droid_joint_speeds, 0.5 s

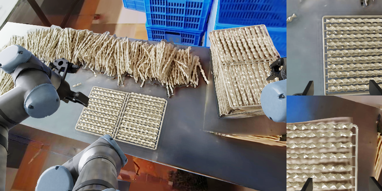R joints -70 -80 -124 -61 88 96, 433 -299 169, 10 -1 -100, -97 -24 -9, 87. L joints -41 -62 -140 -69 84 52, 291 394 124, 6 -7 -100, -5 -100 7, 88. Camera 73 0 757, 41 20 -89, 22 -97 -11

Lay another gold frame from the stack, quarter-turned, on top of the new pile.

[0.00, 0.00, 0.00, 0.00, 0.00, 0.00, 0.01, -0.13, -0.14, 0.18, -0.03, 0.00, -0.01, 0.00]
